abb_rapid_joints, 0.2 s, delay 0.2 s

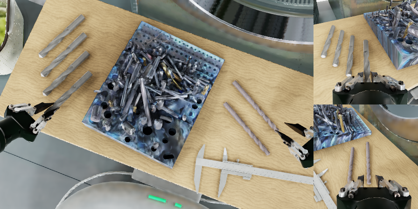R joints 37 21 -109 105 64 -2 -14, 436 -194 298, 36 61 -71, 86 -52 0, 27. L joints 140 -22 -58 -121 -54 5 -1, 305 333 278, 64 -28 -71, -40 -92 1, 16. Camera 202 34 1221, 20 7 -98, 34 -94 0
T_ROB_R: MoveAbsJ [37.3,21.2,-109.4,104.5,64.4,-1.8,-13.9], vmax, fine, tool0;
T_ROB_R: g_MoveTo 27.0;
T_ROB_L: MoveAbsJ [140.3,-22.3,-58.5,-120.7,-53.7,4.7,-1.4], vmax, fine, tool0;
T_ROB_L: g_MoveTo 15.7;

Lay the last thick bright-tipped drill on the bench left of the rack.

T_ROB_R: g_MoveTo 26.7;
T_ROB_L: MoveAbsJ [138.1,-19.9,-54.4,-118.8,-54.2,2.2,-3.1], vmax, fine, tool0;
T_ROB_L: g_MoveTo 0.0;
